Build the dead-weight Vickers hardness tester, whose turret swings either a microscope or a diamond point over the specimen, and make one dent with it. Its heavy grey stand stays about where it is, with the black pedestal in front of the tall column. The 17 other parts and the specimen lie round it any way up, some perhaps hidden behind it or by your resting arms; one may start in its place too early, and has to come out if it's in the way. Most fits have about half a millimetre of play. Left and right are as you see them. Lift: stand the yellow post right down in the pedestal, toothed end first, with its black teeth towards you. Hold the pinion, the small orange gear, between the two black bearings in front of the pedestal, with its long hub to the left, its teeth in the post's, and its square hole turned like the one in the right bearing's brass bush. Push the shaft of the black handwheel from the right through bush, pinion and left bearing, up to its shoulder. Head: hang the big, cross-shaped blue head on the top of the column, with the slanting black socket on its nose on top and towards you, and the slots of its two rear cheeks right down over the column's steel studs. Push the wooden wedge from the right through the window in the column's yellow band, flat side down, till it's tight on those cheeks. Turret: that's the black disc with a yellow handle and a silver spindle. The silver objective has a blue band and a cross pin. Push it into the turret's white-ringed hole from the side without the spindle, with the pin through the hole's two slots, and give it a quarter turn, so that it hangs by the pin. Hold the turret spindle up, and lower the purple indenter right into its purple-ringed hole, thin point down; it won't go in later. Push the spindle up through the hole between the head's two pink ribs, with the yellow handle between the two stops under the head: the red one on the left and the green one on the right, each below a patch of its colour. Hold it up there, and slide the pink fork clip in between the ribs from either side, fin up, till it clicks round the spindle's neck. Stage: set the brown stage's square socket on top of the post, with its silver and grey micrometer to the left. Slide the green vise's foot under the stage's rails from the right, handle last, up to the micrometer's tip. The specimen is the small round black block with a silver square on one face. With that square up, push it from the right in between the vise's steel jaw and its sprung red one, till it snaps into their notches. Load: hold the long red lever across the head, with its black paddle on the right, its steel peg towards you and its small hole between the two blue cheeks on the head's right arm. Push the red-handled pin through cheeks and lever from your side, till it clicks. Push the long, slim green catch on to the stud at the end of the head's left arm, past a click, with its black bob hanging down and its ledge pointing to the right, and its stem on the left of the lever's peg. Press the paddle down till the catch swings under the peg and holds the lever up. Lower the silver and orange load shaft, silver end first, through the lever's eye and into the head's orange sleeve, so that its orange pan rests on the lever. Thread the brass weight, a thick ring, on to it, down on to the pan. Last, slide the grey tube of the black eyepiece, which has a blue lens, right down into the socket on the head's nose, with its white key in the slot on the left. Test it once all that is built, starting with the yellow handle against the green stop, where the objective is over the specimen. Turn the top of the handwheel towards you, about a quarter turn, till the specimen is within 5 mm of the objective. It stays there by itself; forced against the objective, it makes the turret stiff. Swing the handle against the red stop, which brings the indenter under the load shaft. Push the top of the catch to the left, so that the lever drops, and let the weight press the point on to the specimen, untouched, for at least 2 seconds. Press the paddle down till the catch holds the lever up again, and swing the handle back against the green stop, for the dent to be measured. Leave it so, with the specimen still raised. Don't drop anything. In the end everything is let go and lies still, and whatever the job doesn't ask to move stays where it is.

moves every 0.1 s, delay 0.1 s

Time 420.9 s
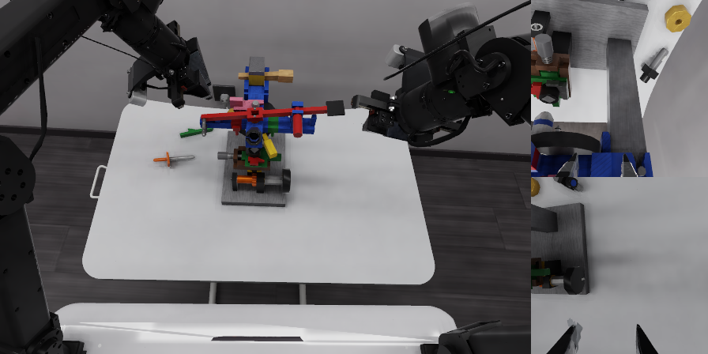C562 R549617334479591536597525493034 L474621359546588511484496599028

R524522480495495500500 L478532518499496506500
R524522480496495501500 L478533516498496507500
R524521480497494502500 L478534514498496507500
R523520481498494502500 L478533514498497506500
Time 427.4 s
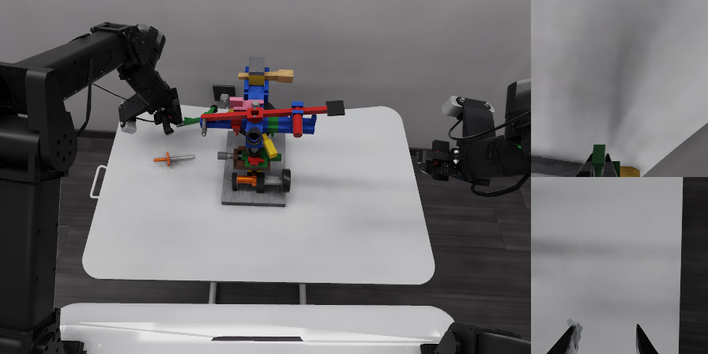C562 R574631326480590539598521501034 L452664374525597507471501596007

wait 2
L504479496504504505494
L508458493508509511494
L510443490511512515494
L510443487511514516494
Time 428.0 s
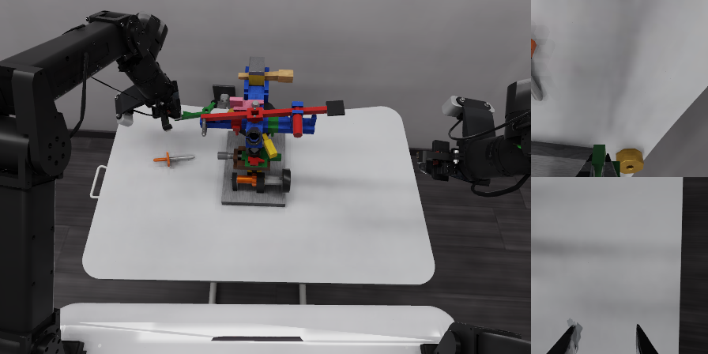C562 R574631326480590539598521501034 L455650372518598513479491597007

L505447484511513516494
L501449484512512516494
L502449484513513515494
L503450484513513515494
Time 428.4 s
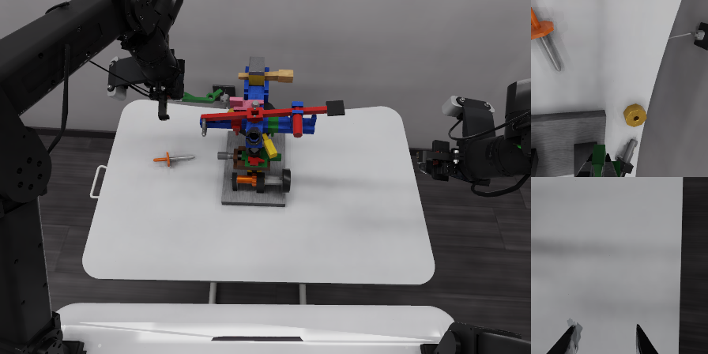C562 R574631326480590539598521501034 L458629366504596526499474596007

L503453483513513515494
L503455483513514514494
L502459484514514514494
L503462485515514513494
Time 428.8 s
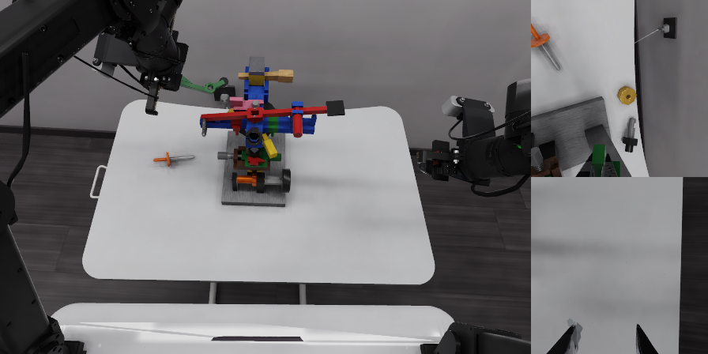C562 R574631326480590539598521501034 L460613359497592540518461591007

L505466487515514513494
L506468489516514512494
L506472490516514512494
L507475491517514511494
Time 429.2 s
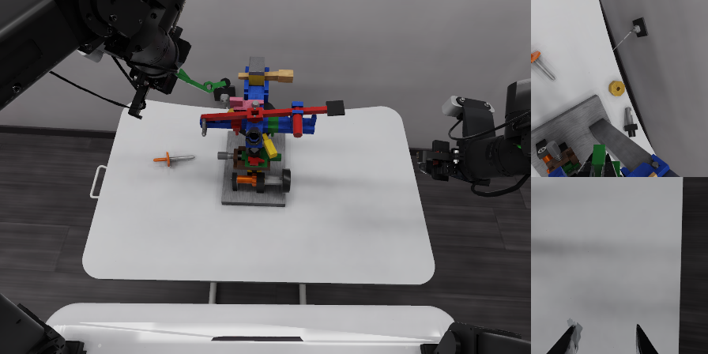C562 R574631326480590539598521501034 L463600351495582557542450575007

L508479491517514511494
L508481492517513511494
L509485492518513512494
L509487491518513512494
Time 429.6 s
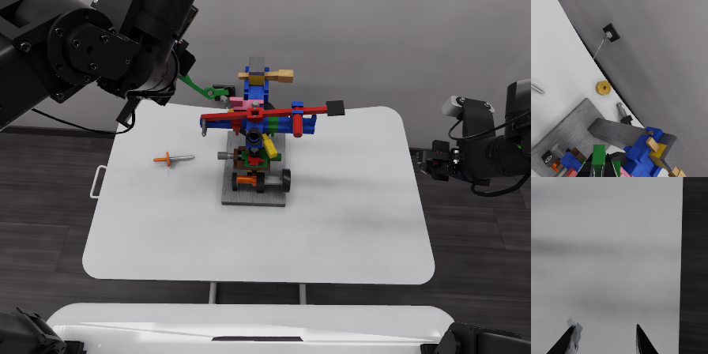C562 R574631326480590539598521501034 L465595346498571570559445558007

L509491490518512511494
L508493490518511511494
L507498489519511511494
L506502488519511512494
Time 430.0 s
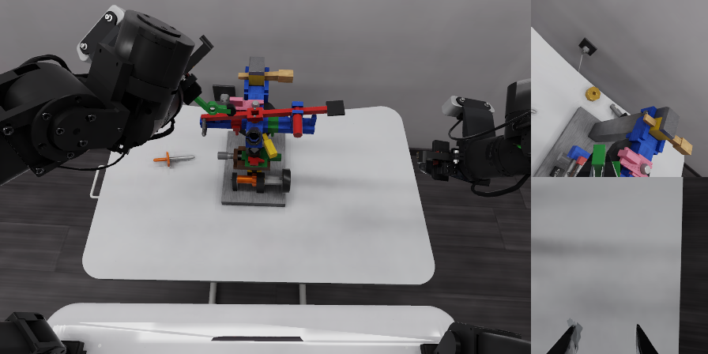C562 R574631326480590539598521501034 L469595338504555583577445533007

L504506487519510512494
L502509486520509512494
L499511488518506510494
L497508492515504508494
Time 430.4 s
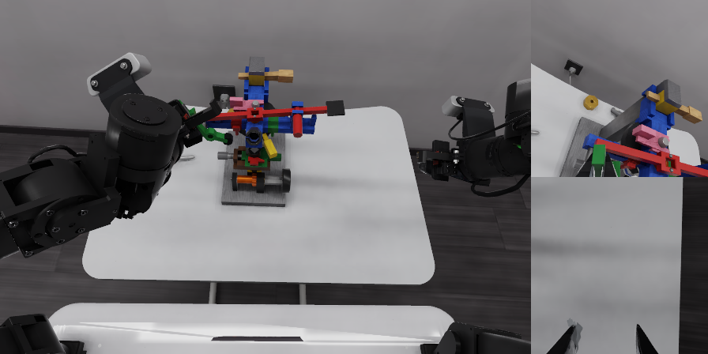C562 R574631326480590539598521501034 L469602331510539591588454510007

L496505495512502506494
L497503496510502505494
L499500498508500503494
L499498504506499501494
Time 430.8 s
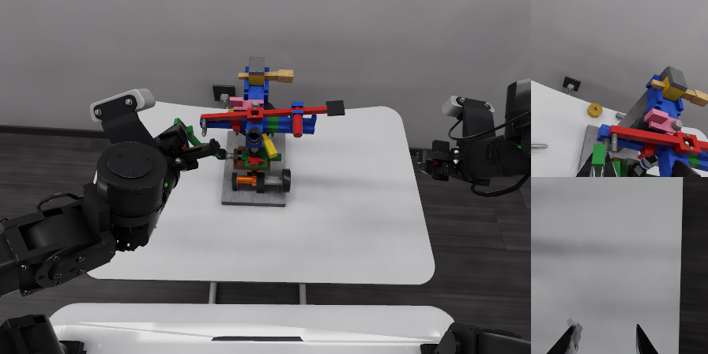C562 R574631326480590539598521501034 L468605329512531594591459502007

L498498508505499501494
L498500510504499501494
L500501509503500501494
L500501509503501501494
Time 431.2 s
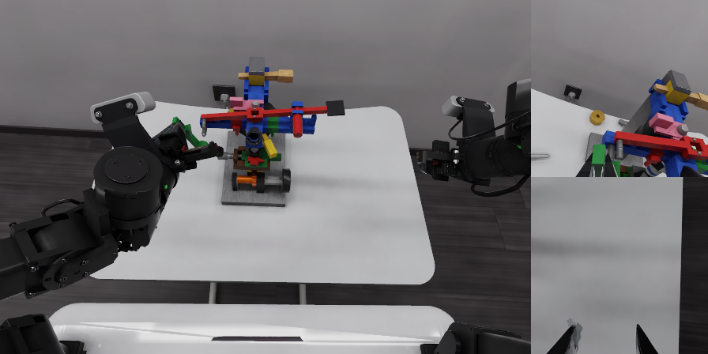C562 R574631326480590539598521501034 L467606331511528595592462501007

L500501509504501501494
L501499507503500500494
L502497504
L502496503
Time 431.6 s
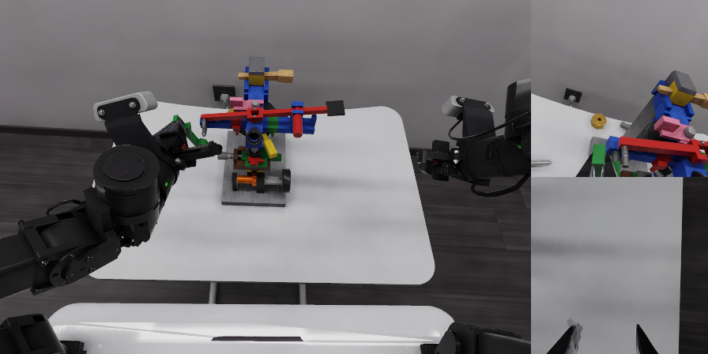C562 R574631326480590539598521501034 L467608333512527596593463499007

L502496503
L502496503
L501496503
L501496502
L500498501
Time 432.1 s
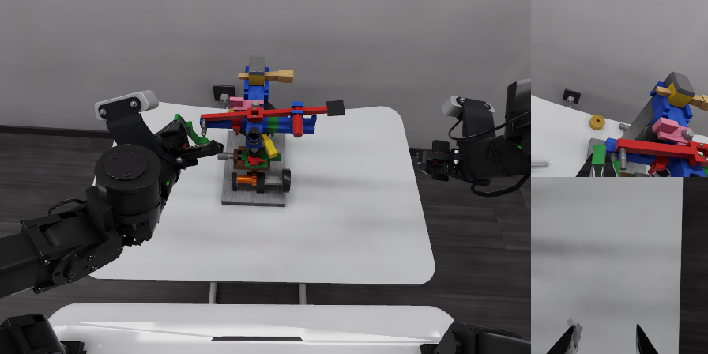C562 R574631326480590539598521501034 L467607333512526596593462499007

hold
hold
hold
hold
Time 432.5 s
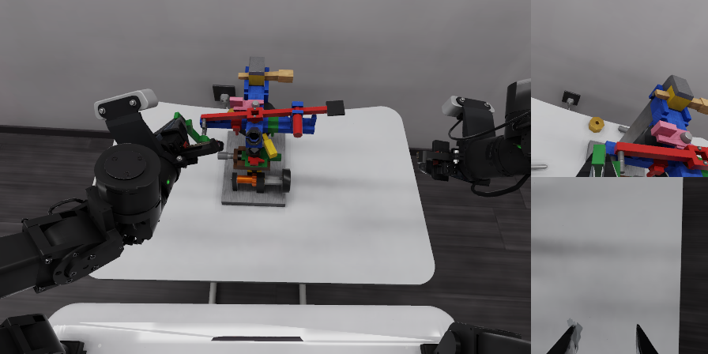C562 R574631326480590539598521501034 L467607333511525596592462499007

L500500501
hold
L500500503
L500499504
L500499505
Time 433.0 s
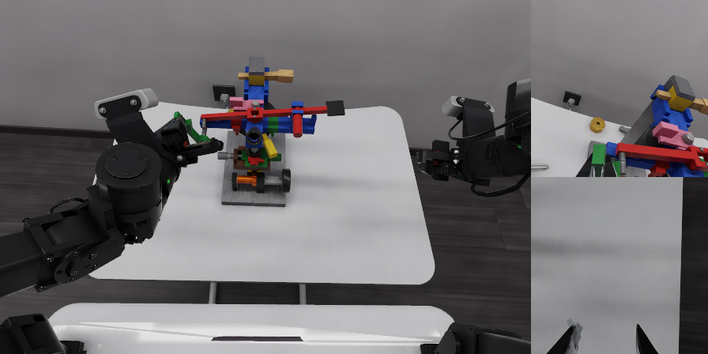C562 R574631326480590539598521501034 L467607334510525596593462500007

L501499505
L502499506
L502500506
L500499507
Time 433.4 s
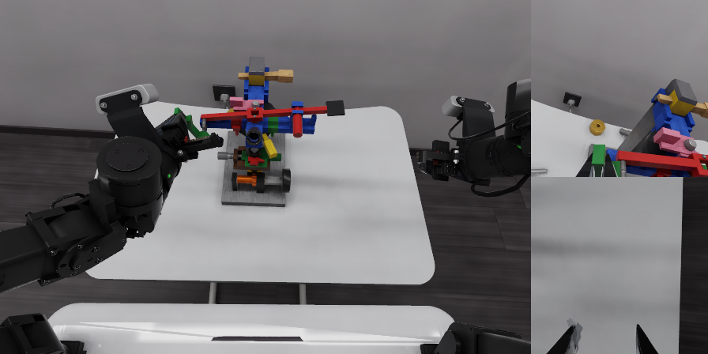C562 R574631326480590539598521501034 L467607336511525596593462500007

L499498507
L499498508501500499494
L498498508
L498497509
